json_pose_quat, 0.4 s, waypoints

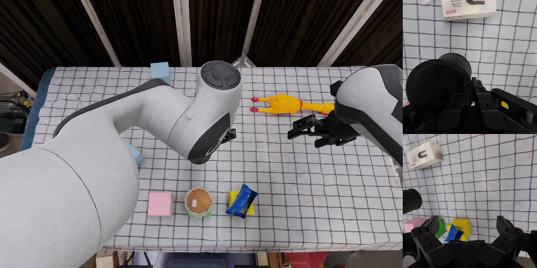R 442 -304 253, 1 36 -93, -13 -92 -36, 85. L 456 -60 185, -2 0 -100, 4 -100 0, 6. Camera 223 -22 838, 37 -1 -93, 0 -100 1
{"right": {"position": [0.442, -0.304, 0.253], "rotation": [0.182, -0.981, 0.067, 0.006], "gripper": 0.085}, "left": {"position": [0.456, -0.060, 0.185], "rotation": [0.001, 1.000, 0.020, -0.009], "gripper": 0.006}}

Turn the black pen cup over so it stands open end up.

{"right": {"position": [0.434, -0.324, 0.258], "rotation": [0.091, -0.992, 0.090, 0.000]}, "left": {"position": [0.459, -0.065, 0.121], "rotation": [-0.003, 1.000, 0.002, -0.001], "gripper": 0.000}}
